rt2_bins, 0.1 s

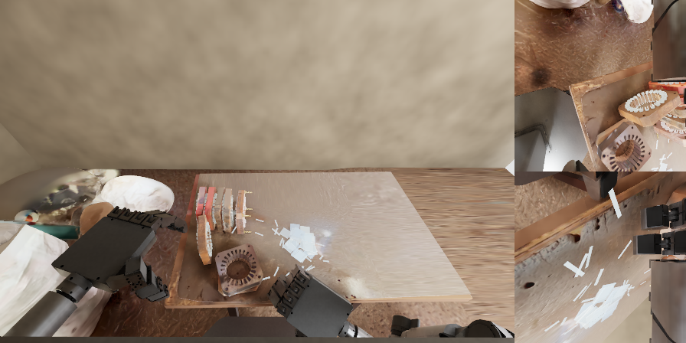R 252 -106 7, 56 6 -83, -80 -23 -56, 48, tips -107 -45 147, -127 -95 143, -103 -113 149, -52 -80 42, -34 -101 42. L 251 230 228, -8 -12 -99, 91 41 -12, 131, tips -106 20 158, -179 163 137, -155 185 137, -47 84 40, -29 104 40. Base. Camera 33 -1 758, 72 0 -70, 0 -100 1

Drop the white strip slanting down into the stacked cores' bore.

0 128 128 129 128 128 128 183 128 128 128 128 128 128 128 128 128 128 128 128 128 128 128 128 128 128 128 128 128 58 128 128 128 128 128 128 128 128 128 128 128 128 128 128 128 128 128 128
